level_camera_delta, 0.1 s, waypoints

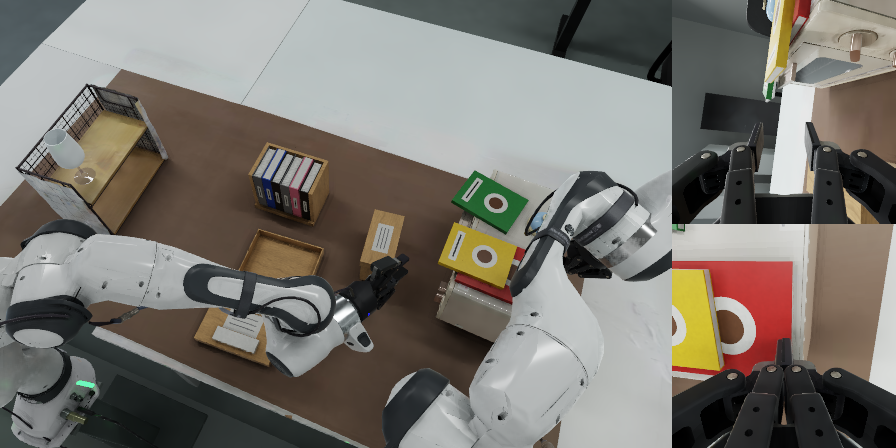R 454 909 414, -16 98 8, 89 18 -42, 0. L 143 970 457, 72 16 67, 2 97 -26, 39. Camera 1189, 0 87 50, 100 0 0

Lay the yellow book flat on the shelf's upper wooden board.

R497499498500500499500 L557499481530514501501
